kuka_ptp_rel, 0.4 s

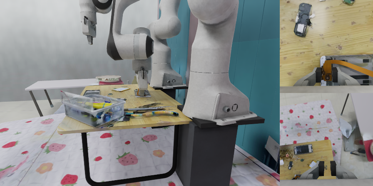R joints 19 -18 -28 -147 -11 130 49, 413 -319 265, -1 0 -100, -9 -100 0, 12. L joints -43 20 -3 -160 61 179 -55, 161 -27 17, 0 0 -100, -11 -99 0, 19. Camera 297 720 198, -16 -96 -23, -99 17 0

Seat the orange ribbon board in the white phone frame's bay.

R: GRIP(15.0)
L: PTP_REL {A1 0.04, A2 0.01, A3 -0.04, A4 0.01, A5 0.11, A6 -0.01, A7 0.06}
L: GRIP(33.1)
